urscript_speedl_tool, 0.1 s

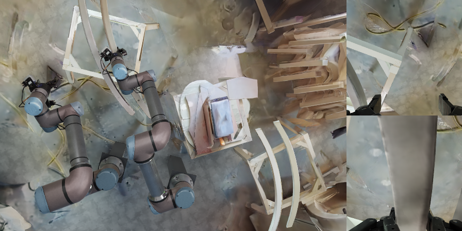R -208 1904 154, -19 86 46, -96 -5 -29, 45. L -545 1681 -24, -6 91 41, -99 0 -16, 88. Camera 2325, 8 99 -13, 100 -8 0

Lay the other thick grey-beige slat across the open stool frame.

speedl(in_tool([-0.011, -0.002, -0.012, 0.06, 0.01, 0.00]), a=5) # right
rq_move(8) # right
speedl(in_tool([0.000, 0.000, 0.000, 0.00, 0.00, 0.00]), a=5) # left
rq_move(0) # left
